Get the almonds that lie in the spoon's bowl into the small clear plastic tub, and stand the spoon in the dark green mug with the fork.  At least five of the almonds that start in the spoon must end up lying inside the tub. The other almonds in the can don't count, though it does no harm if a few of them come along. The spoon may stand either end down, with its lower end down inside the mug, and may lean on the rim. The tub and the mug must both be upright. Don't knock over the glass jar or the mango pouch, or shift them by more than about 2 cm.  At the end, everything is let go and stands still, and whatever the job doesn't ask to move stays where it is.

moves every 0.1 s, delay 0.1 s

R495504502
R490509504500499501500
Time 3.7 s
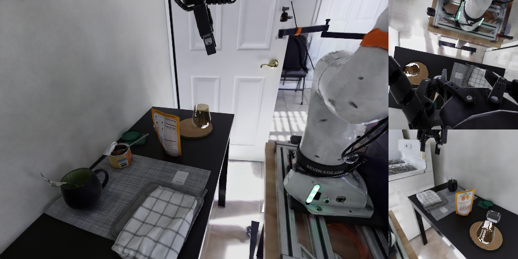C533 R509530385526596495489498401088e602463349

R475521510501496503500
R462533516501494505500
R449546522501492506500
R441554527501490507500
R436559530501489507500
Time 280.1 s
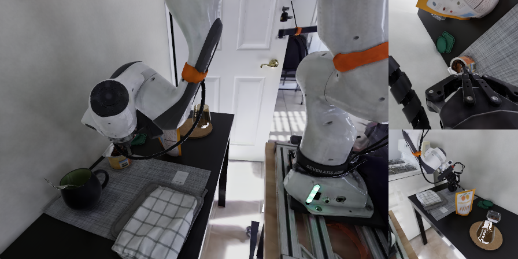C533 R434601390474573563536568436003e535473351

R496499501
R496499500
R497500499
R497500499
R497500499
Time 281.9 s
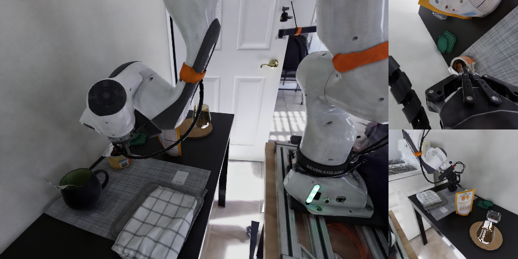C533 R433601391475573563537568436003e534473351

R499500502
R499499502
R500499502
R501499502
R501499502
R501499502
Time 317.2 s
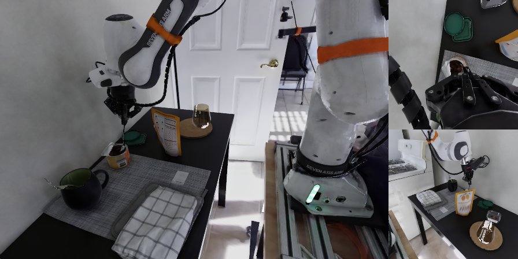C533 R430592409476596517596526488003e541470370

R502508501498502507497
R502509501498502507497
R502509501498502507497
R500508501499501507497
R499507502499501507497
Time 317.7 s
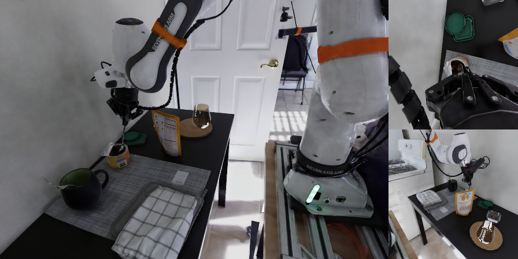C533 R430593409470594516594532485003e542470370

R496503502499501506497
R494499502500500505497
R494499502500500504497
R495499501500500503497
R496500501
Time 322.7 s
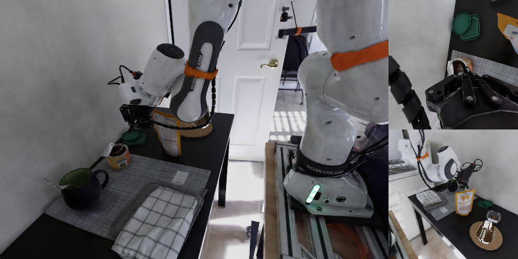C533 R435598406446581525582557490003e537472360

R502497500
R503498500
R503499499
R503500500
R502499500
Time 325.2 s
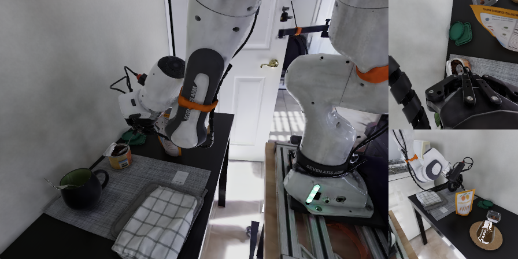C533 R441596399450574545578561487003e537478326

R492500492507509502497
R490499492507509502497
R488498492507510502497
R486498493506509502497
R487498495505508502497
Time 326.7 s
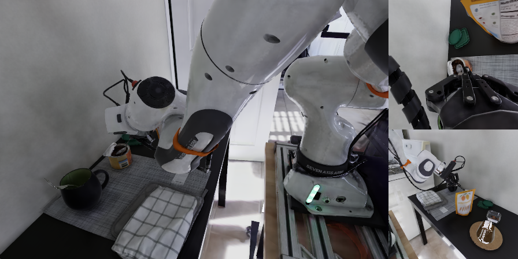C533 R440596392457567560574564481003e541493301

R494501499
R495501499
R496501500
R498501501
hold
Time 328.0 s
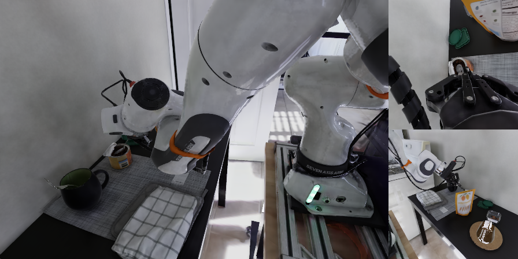C533 R438596392458567561573565479003e541494301

R502491495495499496497
R502490494495498495497
R504490493495498494497
R506490492495498494497
R508492492495497494497
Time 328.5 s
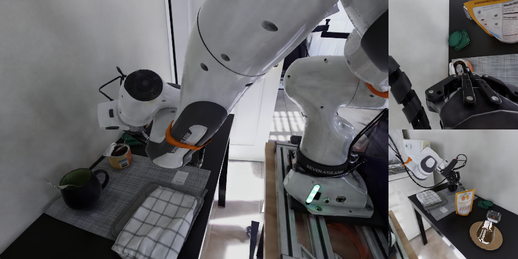C533 R438593394461569561575562476003e541492302

R508493493496497495497
R508494493496497495497
R508494493496497495497
R507496493497497496497
R506497493497497497497
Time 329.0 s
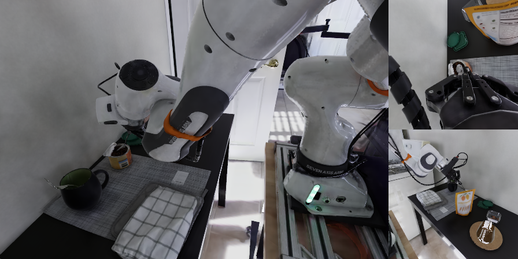C533 R439591394464572560577559475003e543489303

R505499493497497497497
R505499493497497498497
R505499493497497498497
R504499493497497498497
R505499494497497498497
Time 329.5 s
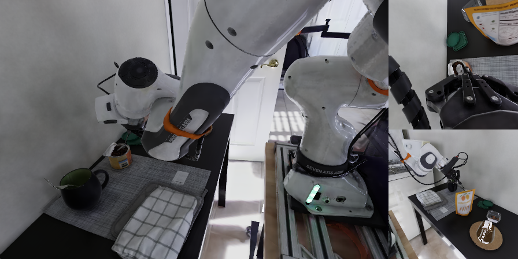C533 R439591393465572559578558475003e544488304

R505500495498498499497
R504501497
R502501499
hold
R499499501
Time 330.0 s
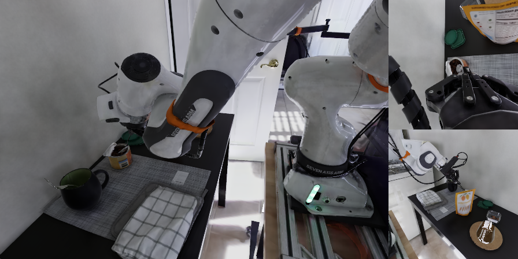C533 R441591391465575556579556475003e546485306

R498498502
R498498502
R498498502
R498498502
R498499502
R498499502
R499499502
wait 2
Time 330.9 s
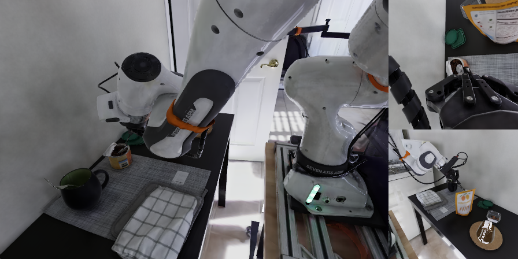C533 R441590391464574556579556476003e546485306

hold
hold
hold
hold
hold
hold
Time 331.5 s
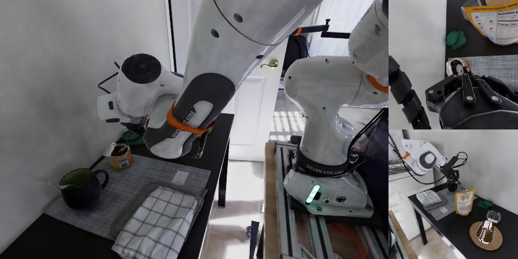C533 R441590392464574557579557476003e546486305

hold
R491492494499502500497
R483484489498504499497
R483481488497507497497
R487482488497509496497
R492487489497510495497
R496491490497511494497
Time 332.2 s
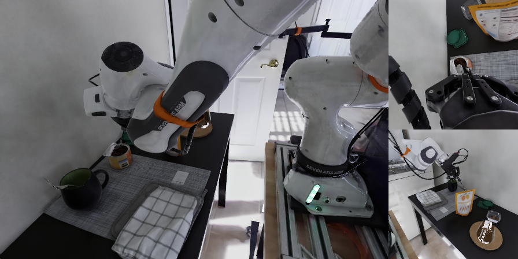C533 R436585390468576557578555471003e547486305

R498493490497512494497
R498494490497513495497
R502496492497513494497
R505499495497513494497
R505501498497511495497
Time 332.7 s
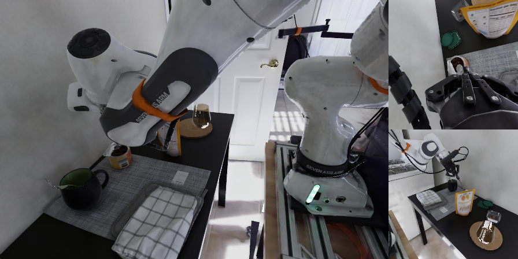C533 R436583387481580557577548458003e546487303

R505502501498508496497
R506504502499505496497
R507505502499504497497
R506505501499503497497
R505505499499503498497
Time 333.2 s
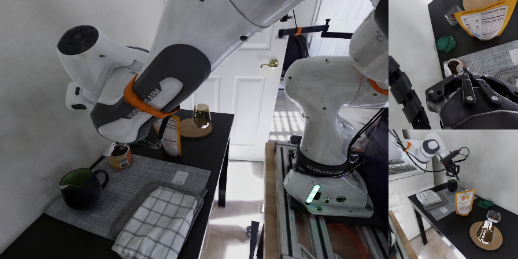C533 R438583388488581557575545452003e545487304

R504504498499503498497
R503504498499502498497
R502504497
R502503497
R501503497
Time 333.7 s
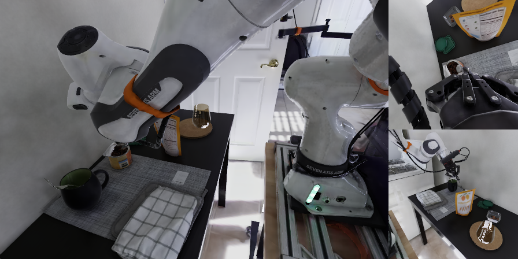C533 R439584388489582557575544451003e545487304

R499502497
R498502498
R498501499
hold
hold
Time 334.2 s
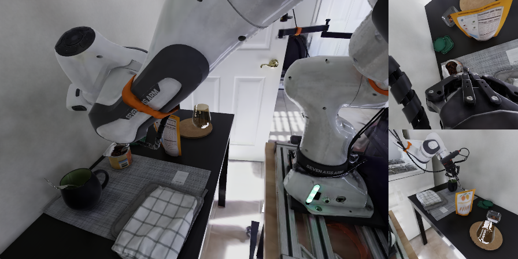C533 R439584387491582556575543450003e545488304

hold
hold
hold
R493496499499494497497
R485492499499489494497
R482492502499484491497
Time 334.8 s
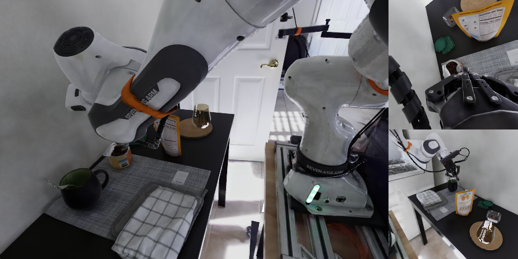C533 R438584388490582557576543452003e544487304

R483493504498481489497
R485495506497480487497
R487496505497480487497
R488497504497479486497
R489498503497479486497
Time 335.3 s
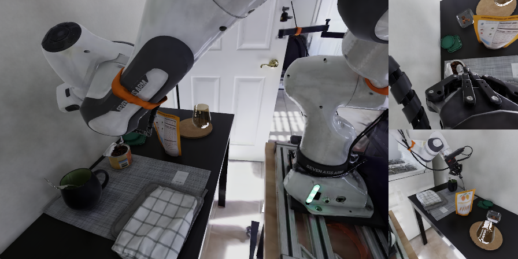C533 R432581391490581558589533470003e540486309

R490501501498479486497
R491502500498480487497
R492503499499480487497
R492503498499480487497
R492504498499480488497
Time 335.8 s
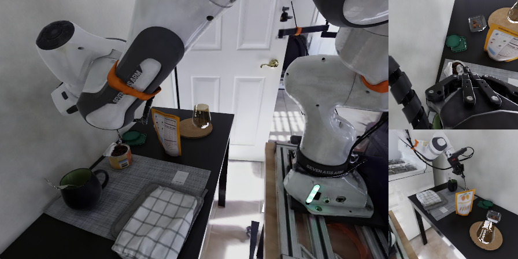C533 R428581394490581558598519491003e536484315

R492504498499479488497
R492504498499479488497
R491504498499479489497
R491505498499478489497
R493506498499478489497
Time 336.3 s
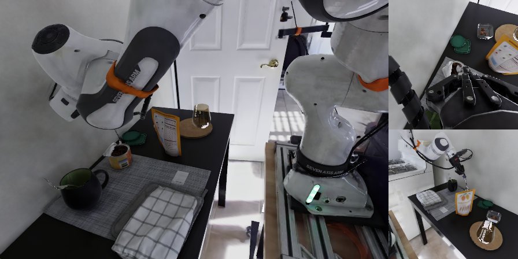C533 R425582396489580559599504513003e534484319

R496508497499480490497
R498510496499482492497
R498511495499484493497
R499511495499484494497
R499511495499484494497
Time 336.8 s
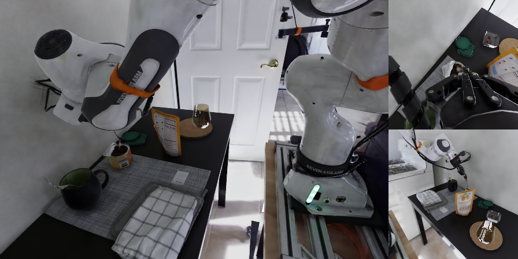C533 R422584397486580559595493532003e532484322

R500511495499484494497
R502512495498488495497
R504512494497491497497
R505512494497494498497
R505512494497495498497
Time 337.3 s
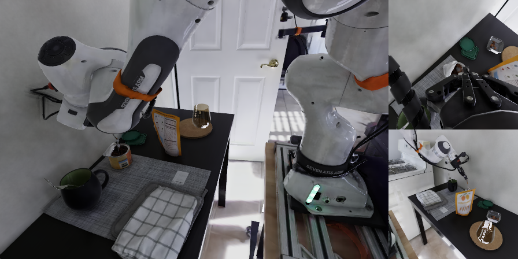C533 R420586397483579559590488542003e531484323

R506510495497495498497
R506508496497496499497
R506506496497496499497
R506506496497496499497
R506506496497496498497
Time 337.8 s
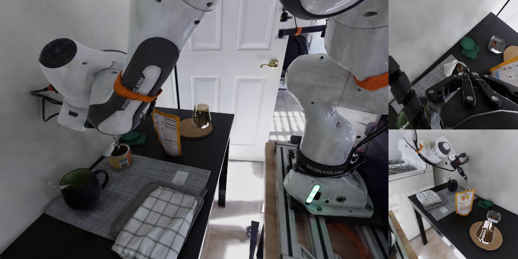C533 R420587396483579558590488543003e530484323

R507506496497497498497
R505504496497498499497
R503501497
R502500498
hold
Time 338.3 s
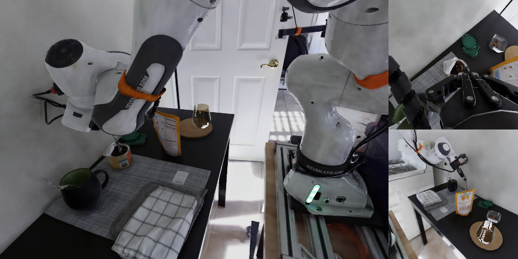C533 R421589395482581556588488546003e531483324

hold
hold
hold
hold
hold
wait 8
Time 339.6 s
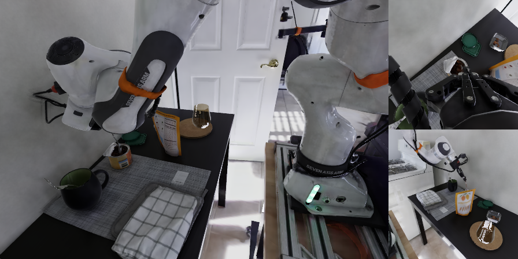C533 R422589395482582555588489546003e531482325

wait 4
R498499500
R498498500
R498498500
R498499500
hold
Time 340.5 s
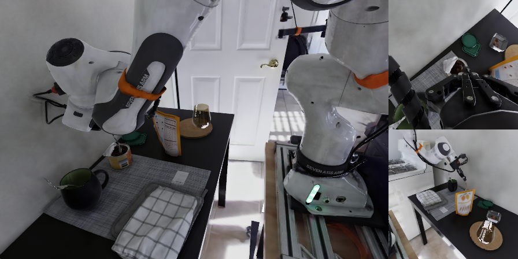C533 R421589395482581555588488546003e531483325

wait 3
R499501501
R498502501
R498503502
R498504502
R498504501
R499504500
R499504499
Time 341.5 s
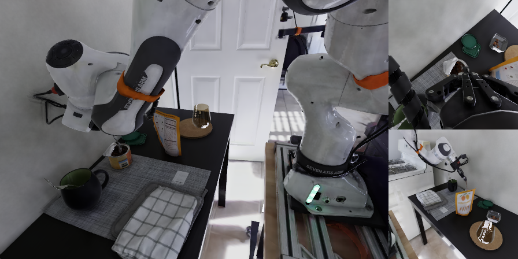C533 R421590396482581556588488545003e530483324

R499504498
R499504498
R498503498
R498503498
R499502498
R499502498
R499502498
R499502498
R500502498
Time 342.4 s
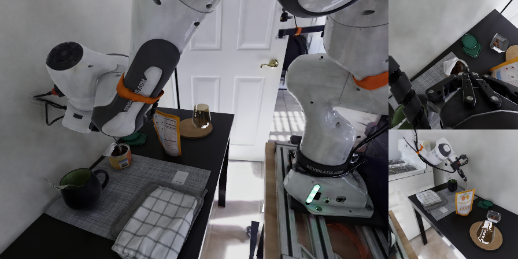C533 R421590396482581556588488546003e530484324

R500501498
R500501498
R501501498
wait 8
R502500500
R503500500
R504501501
R505502501
R506502501500500501497
R507503502500501502497
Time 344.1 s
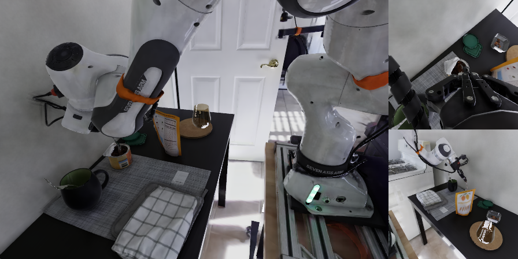C533 R420591396482581556588488546003e530484324

R508503502
R509503502501501502497
R510503502502501502497
R511504502502501502497
R512503503502501502497
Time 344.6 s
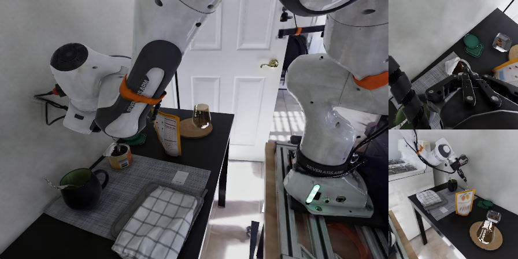C533 R420591396479581555588491546003e530484324

R512503504502500502497
R512503504503500502497
R511503504503501503497
R511501505503501503497
R510501505504501503497
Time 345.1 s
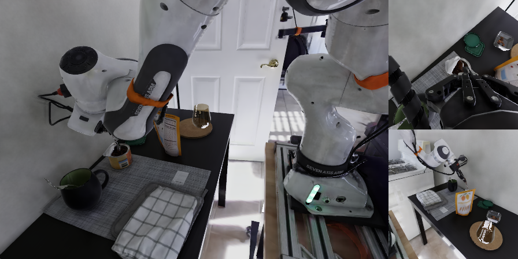C533 R422592395476580555589495546003e531483323

R509501505504500502497
R508500505504500502497
R508500506504500503497
R507500506504500503497
R507500506505500503497
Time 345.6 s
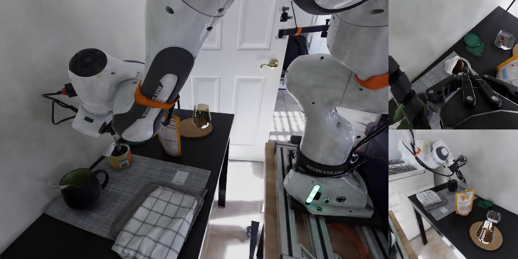C533 R423592395473579555589499546003e532483322

R506500506505501503497
R505499506505501503497
R504499506505500503497
R503499506505500502497
R503498506505500502497
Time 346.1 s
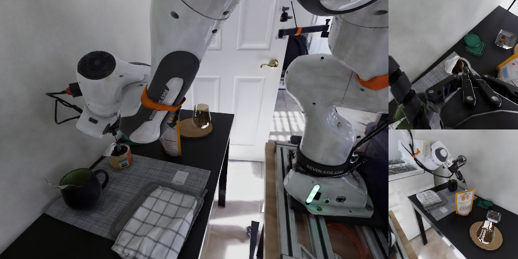C533 R424593395470578555589502546003e533483321

R502497506505500502497
R501497505505500503497
R500496505505500502497
R499495505505500502497
R499495505505500501497
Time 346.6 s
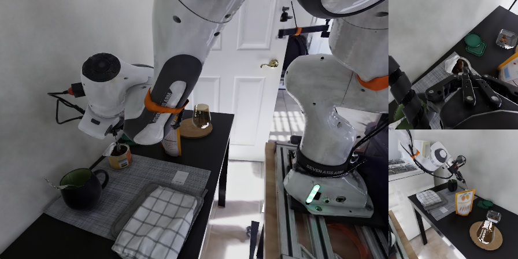C533 R424593395468577555589504546003e533484320

R499495505505500501497
R499494505505500501497
R499494505504500501497
R499494506504500501497
R499494506504500501497
R499494505503500501497
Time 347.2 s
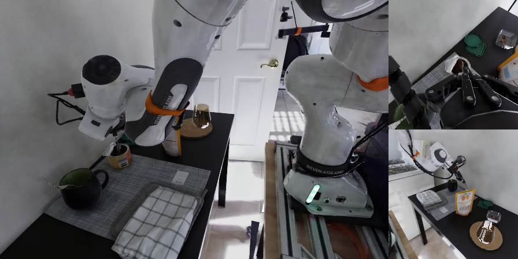C533 R424593395468576556589503546003e533484319

R498495503
R498496501
R499497501
R499498500
hold
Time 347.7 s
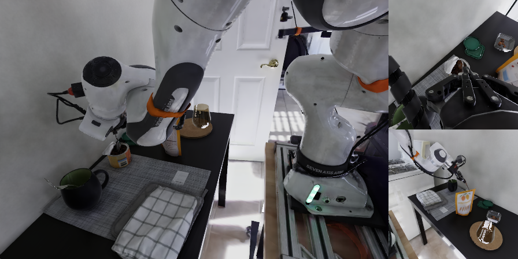C533 R424592396468574558589503546003e533486317

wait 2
R500499498
R502499497
R502498496
R503497495
R504497494
R506497493
R507497493
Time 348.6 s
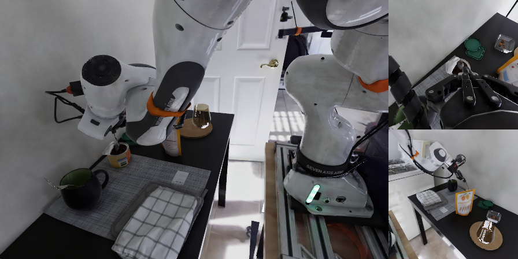C533 R424591395467574559589504546003e534485317

R508497493498502499497
R508497493498503499497
R508496493498503499497
R509495493497505500497
R509494493495508501497
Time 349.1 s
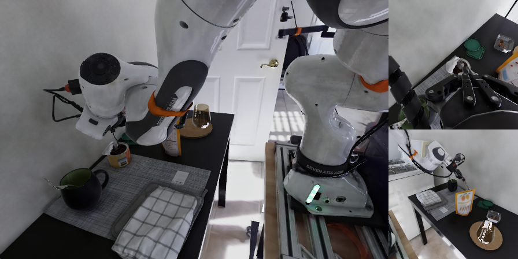C533 R424589394466573559589505545003e535485315

R510494494494510502497
R510494494493511503497
R509494493493511503497
R507493492493511504497
R507494491492515505497
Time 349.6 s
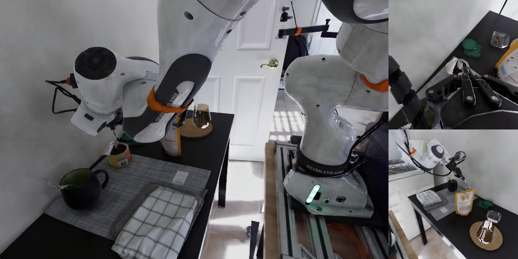C533 R425586393469573561593510536003e538484314

R506494491491519507497
R507495492490523508497
R507496493490524509497
R508496494490525509497
R509497494491525509497
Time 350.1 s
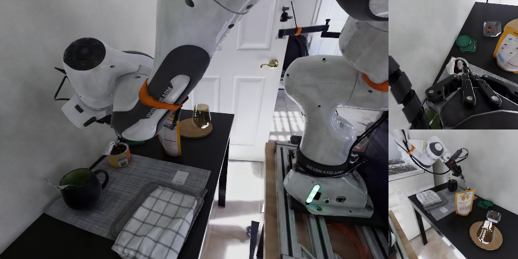C533 R427583392475576560597523511003e540483313

R509498494492525510497
R510499493492525510497
R509500494493522509497
R509501495495520508497
R508501496495518507497
